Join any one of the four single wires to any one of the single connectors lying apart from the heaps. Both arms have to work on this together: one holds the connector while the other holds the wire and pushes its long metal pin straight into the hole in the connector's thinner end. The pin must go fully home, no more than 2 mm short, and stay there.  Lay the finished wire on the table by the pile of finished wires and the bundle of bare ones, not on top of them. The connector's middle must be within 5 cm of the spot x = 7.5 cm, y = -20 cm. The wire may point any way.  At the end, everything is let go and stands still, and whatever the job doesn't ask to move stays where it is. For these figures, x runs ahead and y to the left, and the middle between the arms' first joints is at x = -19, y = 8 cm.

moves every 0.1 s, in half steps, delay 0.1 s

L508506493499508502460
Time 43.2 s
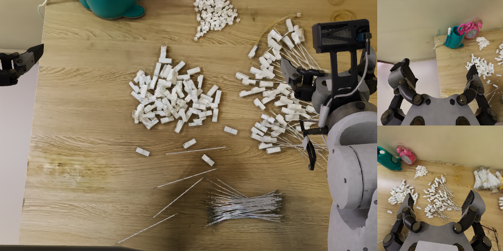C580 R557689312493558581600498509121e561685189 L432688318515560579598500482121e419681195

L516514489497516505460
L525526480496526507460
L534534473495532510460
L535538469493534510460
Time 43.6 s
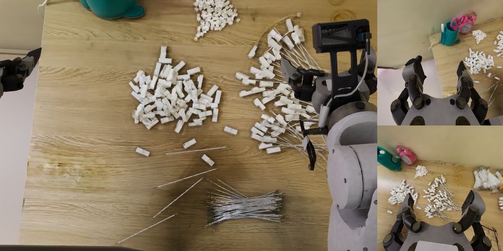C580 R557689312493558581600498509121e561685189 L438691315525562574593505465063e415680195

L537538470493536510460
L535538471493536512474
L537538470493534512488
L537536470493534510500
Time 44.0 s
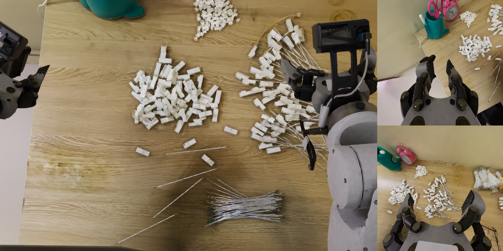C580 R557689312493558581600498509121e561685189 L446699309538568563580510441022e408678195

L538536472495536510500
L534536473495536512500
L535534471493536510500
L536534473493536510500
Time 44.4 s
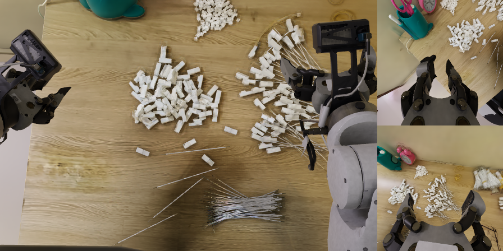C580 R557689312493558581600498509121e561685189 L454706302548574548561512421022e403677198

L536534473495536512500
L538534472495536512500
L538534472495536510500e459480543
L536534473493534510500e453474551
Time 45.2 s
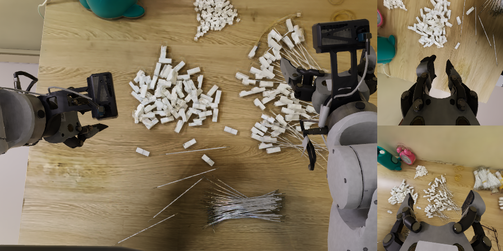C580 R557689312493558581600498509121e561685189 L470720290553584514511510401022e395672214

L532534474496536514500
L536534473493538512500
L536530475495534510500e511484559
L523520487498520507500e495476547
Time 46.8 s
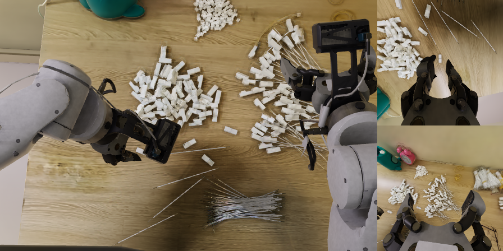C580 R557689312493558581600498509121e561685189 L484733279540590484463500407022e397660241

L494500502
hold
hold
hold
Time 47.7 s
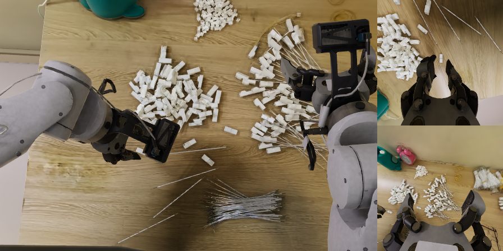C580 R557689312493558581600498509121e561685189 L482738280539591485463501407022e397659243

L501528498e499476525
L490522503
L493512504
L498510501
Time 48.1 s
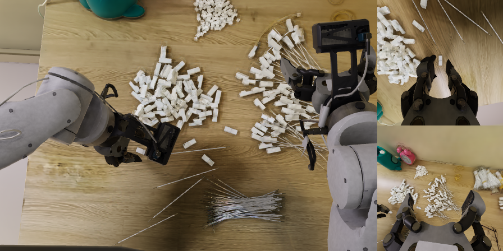C580 R557689312493558581600498509121e561685189 L482742280539591485463501407022e397656246

L502512499e500478523
L500516500e502474527
L493516504
L495514504
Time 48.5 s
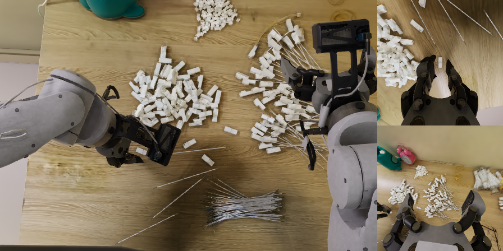C580 R557689312493558581600498509121e561685189 L482745279539591485463501407022e398654248

L500508500
Le501490510
Le501490510
hold
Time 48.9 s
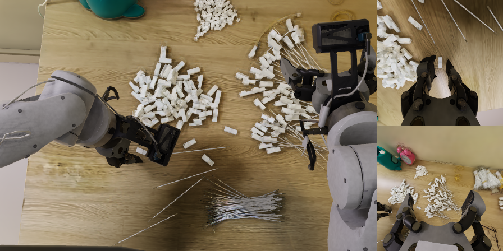C580 R557689312493558581600498509121e561685189 L482746279539591485463501407022e398654249

hold
hold
R494504495499496498460 L498500501500498500478
R490510493496490495460 L498500501500498500478
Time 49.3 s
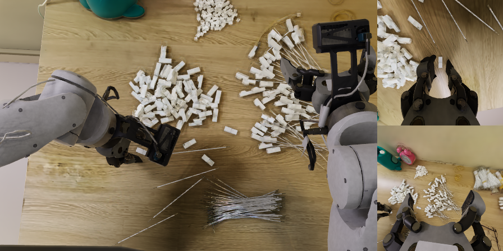C580 R557690312493558581599498510109e562685189 L482746280539591486463501407011e398653250

R478520481493480490460 L500500500500500500489
R470528475489472484460 L502500499500500500493e503482518
R466534470486470481460 L502492499500500500493e500476521
R464534471488468481460 L496486501501502502493
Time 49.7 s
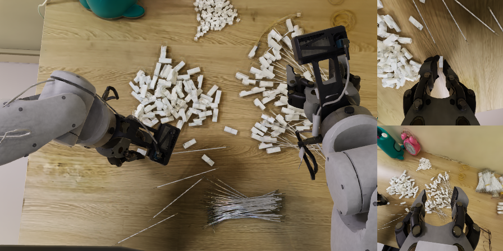C580 R551694308485565575595490528046e567684188 L482745279539591485463501407007e397651251

R462534469489466482463 L496472501506500498493
R466536468486468481477 L492462500512498497493
R466536468486468481492 L484458501523496493493
R462532471488466481500 L477458500531496491493
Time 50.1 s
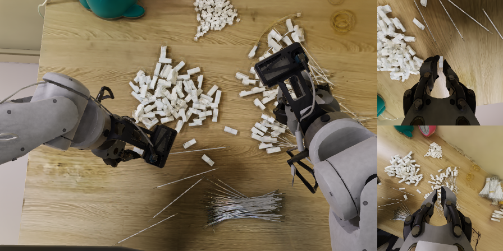C580 R543701301477574564584482551008e573682189 L480738281541591495465511407007e391647249

R465532473488466481500e544486521 L472462491532498489493e435470463
R465532473489468482500e545484526 L474464491532498489493
R469532472488466481500 L473474487531498491493
R466532470488466481500 L480482487533498490493
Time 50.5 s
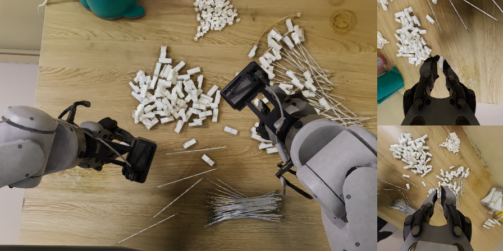C580 R535708295473582551566477572008e580680194 L475731282547586520468537413007e379643241

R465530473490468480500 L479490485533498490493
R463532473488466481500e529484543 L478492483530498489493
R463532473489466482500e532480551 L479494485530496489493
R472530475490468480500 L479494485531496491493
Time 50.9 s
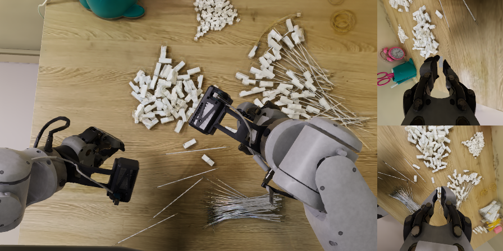C580 R527715289474589537543477587008e583678201 L471727282552574543474561425007e372641233

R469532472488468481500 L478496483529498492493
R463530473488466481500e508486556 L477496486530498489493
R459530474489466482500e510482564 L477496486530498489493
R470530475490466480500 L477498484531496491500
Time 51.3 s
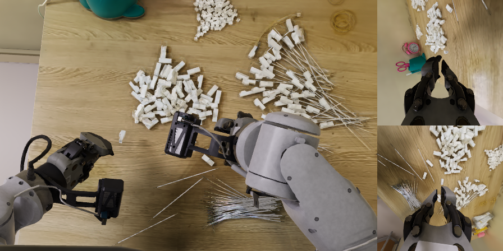C580 R520721283479595523518481596008e584675211 L467724282556557560481580443000e369641227

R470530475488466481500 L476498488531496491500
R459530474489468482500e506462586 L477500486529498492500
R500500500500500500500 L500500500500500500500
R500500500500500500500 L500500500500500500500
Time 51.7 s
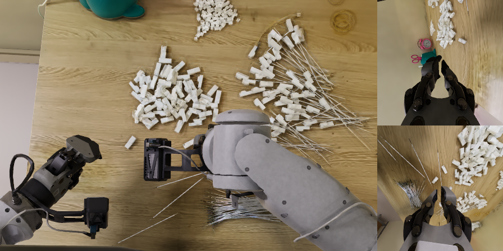C580 R513726278483597514502486599008e585672222 L463725280556547569483587454000e369642224

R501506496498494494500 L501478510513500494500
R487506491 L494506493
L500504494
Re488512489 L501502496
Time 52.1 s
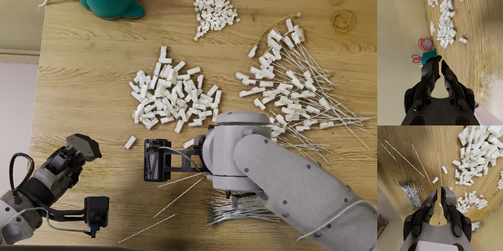C580 R514727277485598513499487599008e586671223 L463721282557541572485590460000e369642224

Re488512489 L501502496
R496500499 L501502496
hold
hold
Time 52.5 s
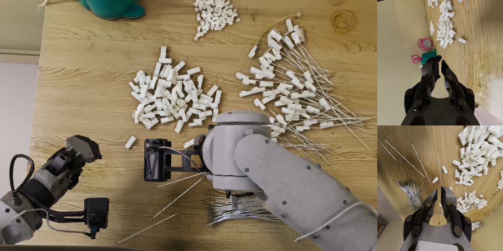C580 R514727278485598513499487599008e585672222 L463722282557541571485590460000e369642224

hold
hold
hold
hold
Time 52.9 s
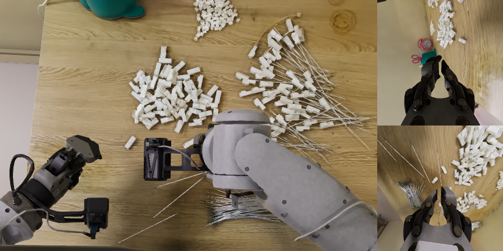C580 R513727278485598513499487599008e585672222 L463722282557541571485590460000e369642224

R503500495 L502502499499504502522
R504500491 L502502501497508505522
R505500482e528478509 L503504503495516512516
R510502476e536470510 L509504502492526517500
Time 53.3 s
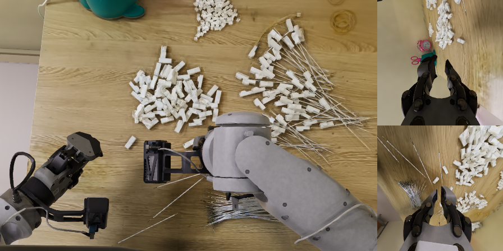C580 R513727275484598512500487599008e586671221 L464723281559546566478588458020e368640225

R516500477 L510502505493530519500
R514498475 L509502508494530521500
R508498479e525476507 L509502508494528521500
R506502484e525472515 L510500507494528521500
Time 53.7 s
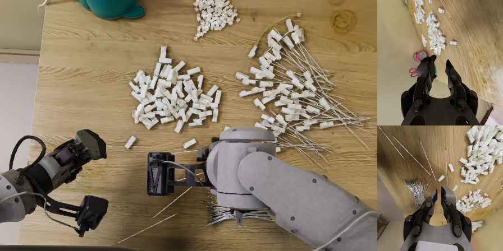C580 R515727270484598512500488599008e591667222 L466725281564559549456581460021e368636228

R508498500 L510500507493530519500
R505498503 L512500507493530519500
L509504510494530521500
Re513476521 L510502507494530521500
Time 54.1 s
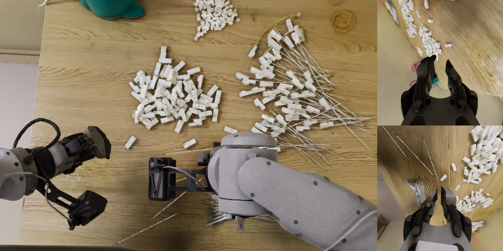C580 R516727270485598513499487599008e594664224 L468726281563571531437570467021e370634234

Re514470527 L509504508494530521500
R506498505 L510504507494530521500
L510504507494530521500
L510504507492532521500
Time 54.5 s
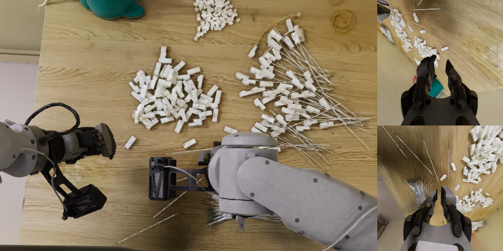C580 R516727270485598513499487599008e595661227 L470728281555583510419556481021e375632243

Re511474522 L509504508492530521500
Re512472526 L509504510494530521500e540498544
R506498505 L508506506494530521500e545498545
L511504509494530521500
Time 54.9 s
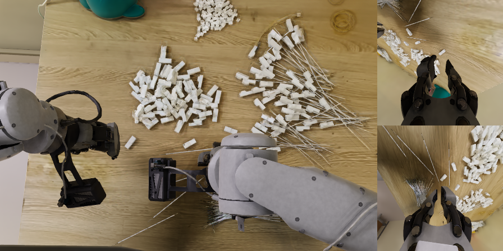C580 R516727270485598513499487599008e596659229 L471730282544590496410544495021e383631252

L509504508494530523500
Re508478519 L509504508494530523500
Re508476521 L508506506492530521500
R503500503 L506506507492530521500
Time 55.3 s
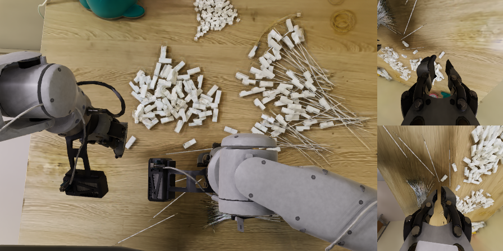C580 R516727270485598513499487599008e596657230 L473731282525595480405529516021e398628263

L505506509494530523500
L507506508494530523500
Re505480517 L508506506492530523500
Re505478517 L506506507492530523500
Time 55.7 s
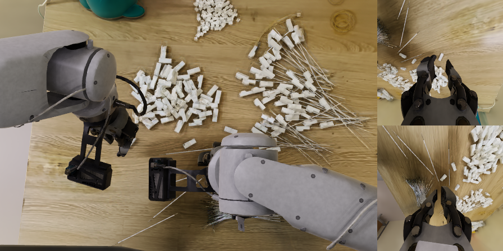C580 R515727270484598512499487599008e597656231 L474732282507596472407517533021e412627269

R505498503 L507506508494530523500
L507506508494530523500
L506506507492528521500
L506506507494526521500
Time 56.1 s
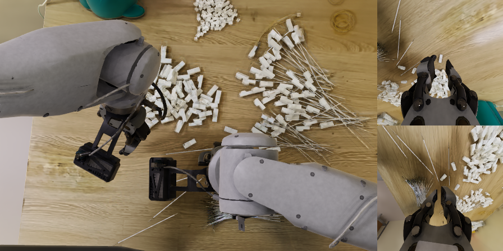C580 R516727270485598513499487599008e597654233 L475733283486593467415506552021e428627271

Re503480516 L504506505496520516500
Re503480516 L504504501496512509500
R503498503 L500502500499504504500
Le513494500
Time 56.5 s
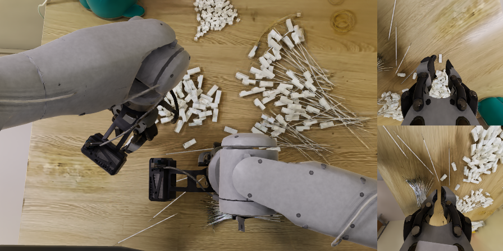C580 R516726270485598513499487599008e598652235 L476734284476591467421501561021e438628270

Le511492501
hold
hold
hold
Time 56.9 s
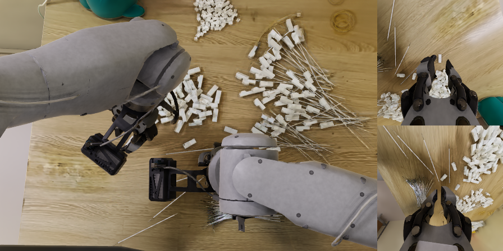C580 R516727270485598513499487599008e598652235 L476734284476591467421501561021e439627270

hold
hold
hold
hold
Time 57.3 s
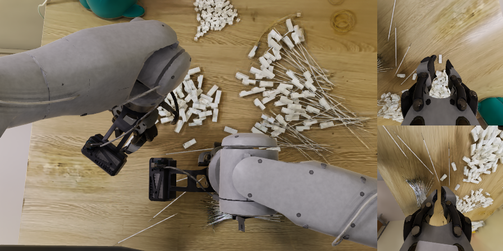C580 R516727270485598513499487599008e598652235 L476734284476591467421501561021e440628270

hold
L501516502
L503530503501502502500
L502536499
L501530498
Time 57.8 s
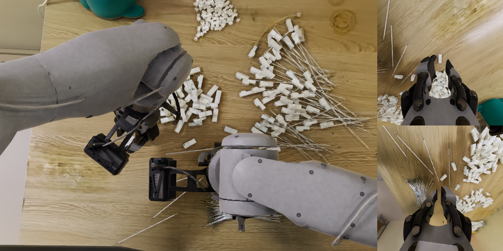C580 R516727270485598513499487599008e598652235 L476739284475591467421500561021e442631269

L500524500
L501520502
L498518501
L498516499
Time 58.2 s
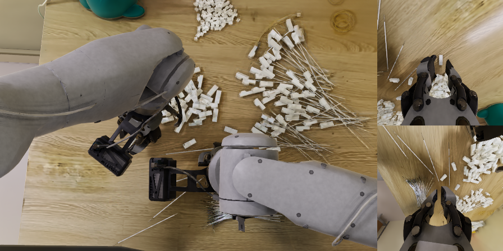C580 R516727270485598513499487599008e598652235 L477743284475591467421500561021e445634267

L498516499e517508493
L500516500e517508493
L497510503
L498506501
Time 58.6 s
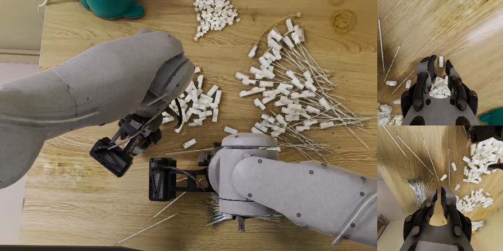C580 R516727270485598513499487599008e598652235 L477745284475591467421500561021e447635266

hold
hold
hold
L498502501498500501478
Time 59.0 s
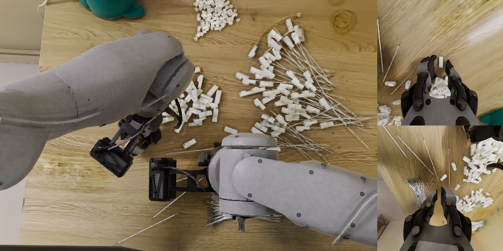C580 R516727270485598513499487599008e598652235 L477745284475591467421500561021e447636266

L498500501498500501478
L500500500500500500490
L500500500500500500493
L498500501500500500493
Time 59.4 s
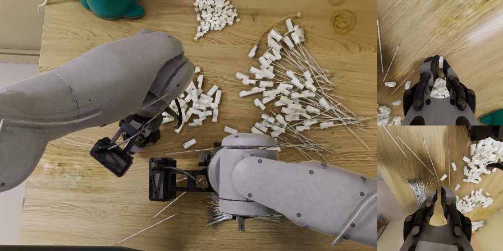C580 R516727270485598513499487599008e598652235 L477746284475591467421501561007e447636266

L498500501500500500493
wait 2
L500492500
L500486500
L498474501503494495493
L498466499505490488493
